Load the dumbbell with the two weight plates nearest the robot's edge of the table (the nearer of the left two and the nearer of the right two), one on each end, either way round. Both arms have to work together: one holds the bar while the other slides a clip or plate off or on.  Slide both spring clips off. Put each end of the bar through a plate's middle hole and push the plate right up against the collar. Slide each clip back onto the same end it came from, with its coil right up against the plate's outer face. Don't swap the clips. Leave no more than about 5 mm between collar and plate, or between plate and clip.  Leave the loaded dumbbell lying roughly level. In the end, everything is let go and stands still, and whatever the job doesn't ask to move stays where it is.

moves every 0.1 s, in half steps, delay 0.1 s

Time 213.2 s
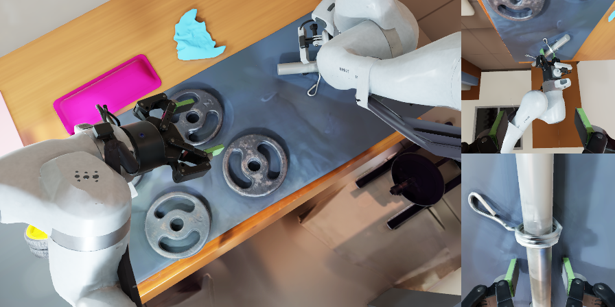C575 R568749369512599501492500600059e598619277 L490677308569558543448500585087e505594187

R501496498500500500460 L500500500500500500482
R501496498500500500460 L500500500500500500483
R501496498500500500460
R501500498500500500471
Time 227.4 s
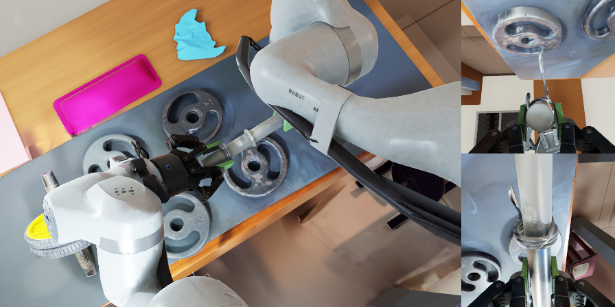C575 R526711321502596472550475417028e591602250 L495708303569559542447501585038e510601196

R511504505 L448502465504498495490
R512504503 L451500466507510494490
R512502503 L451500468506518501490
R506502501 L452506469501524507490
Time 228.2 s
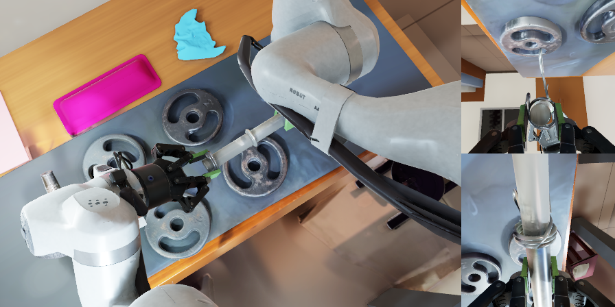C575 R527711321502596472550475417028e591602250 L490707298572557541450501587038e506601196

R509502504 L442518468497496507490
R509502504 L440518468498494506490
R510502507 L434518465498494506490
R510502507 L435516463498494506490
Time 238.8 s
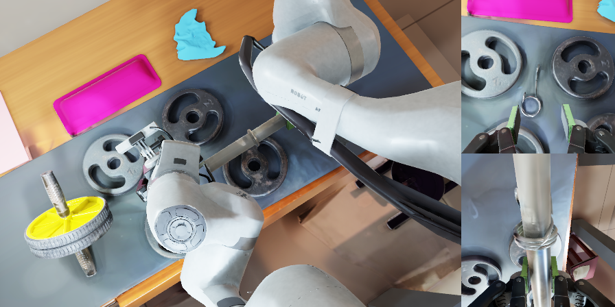C575 R528711322503596473550475417028e592602250 L466724304482586547580485559058e529606198

L556436491493460460500
L557436494492458462500
L558436497492460462500
L562436498491460461500
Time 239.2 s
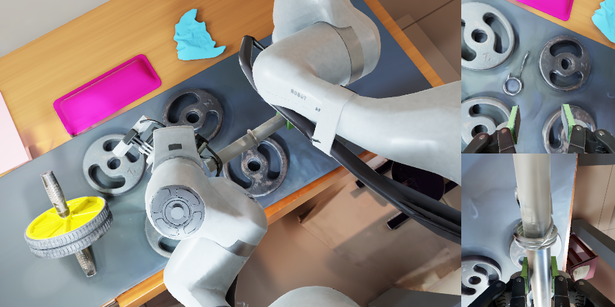C575 R528711322503596473550475417028e592602250 L474714304490590542561472574058e533601191

L565436502491460461500
L567436507492460462500
L567438511492460464500
L570440515492460464500
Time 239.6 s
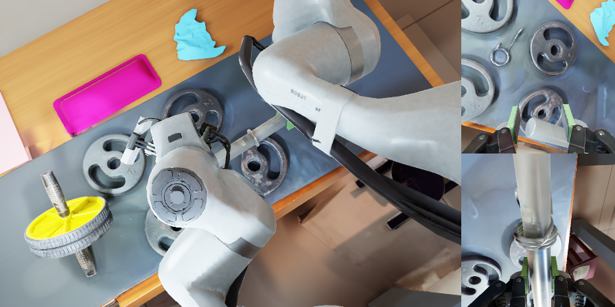C575 R528711322503596473550475417028e592602250 L485706304501592539537464586058e534597185

L569446517492460464500
L574450521492460464500
R491500496 L583454525492462462500
R493500497 L578458527492460462500
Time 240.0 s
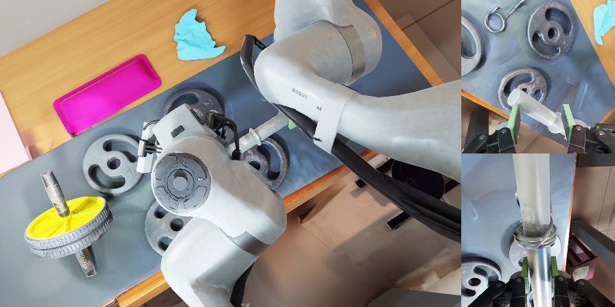C575 R529711322504596473550475417028e592602250 L495700305510593536511462592058e534595182

R496500500 L569466527492460462500
R498500504 L565472530495458461500
R498500504 L562482533495458461500
R498500504 L561494535495458461500
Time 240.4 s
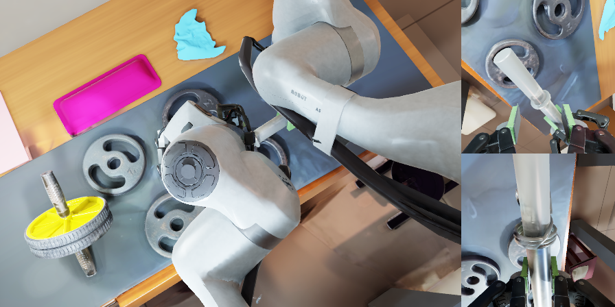C575 R528711321504596473551475417028e592602250 L506696307520591536485466593058e535595181

R498500504 L555506539495460461500
R498500504 L547516542495458461500
R498500504 L538532549495462465500
R498500504 L530546552496466470500
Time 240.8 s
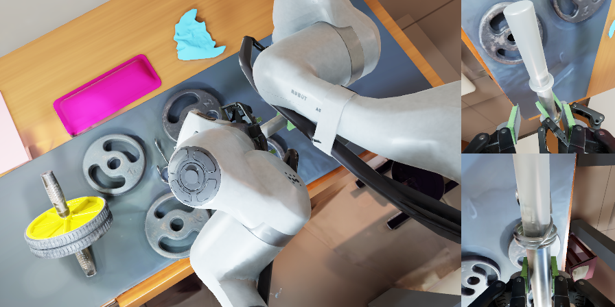C575 R528711321504596473550475417028e592602250 L515697309530587540460474588058e535595182

R497502503 L516540548495476481500
R496502500 L509546550495486491500
R496502500 L507546551496492498500
L508544551
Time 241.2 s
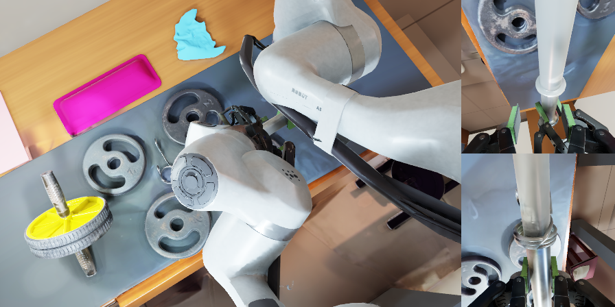C575 R528711322503596473550475417028e592602250 L519702312535584542448480583058e535598185

L507544549
L504540547
L501534544
L500530541
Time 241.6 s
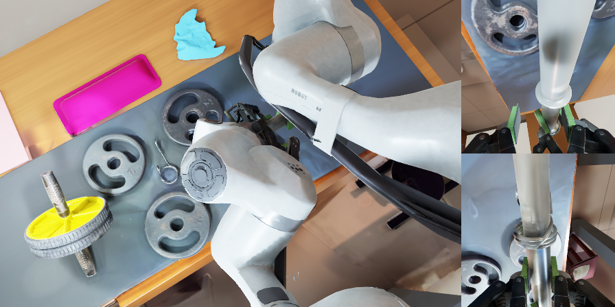C575 R528711322503596473550475417028e592602250 L521707314535584541448481583058e538601188

L500528541
L501526539
L501526539
L498522536
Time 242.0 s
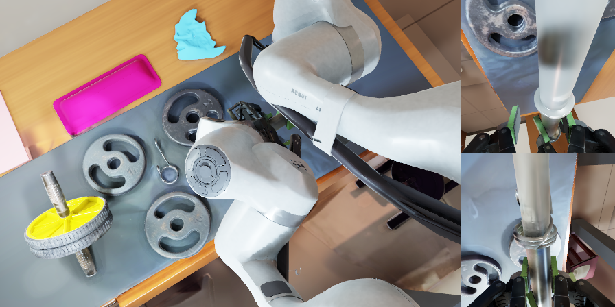C575 R528711322503596473550475417028e592602250 L522710316534584541447481583058e539603190

L497518533
L493514532
L494512530
L495512526
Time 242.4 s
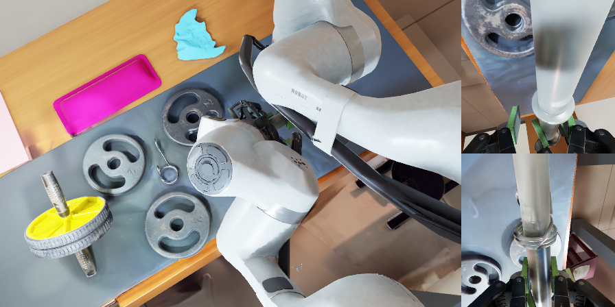C575 R528711322503596473550475417028e592602250 L522711317534584542447481583058e539605192

L496510520
L499506513
L500502504
L503496499
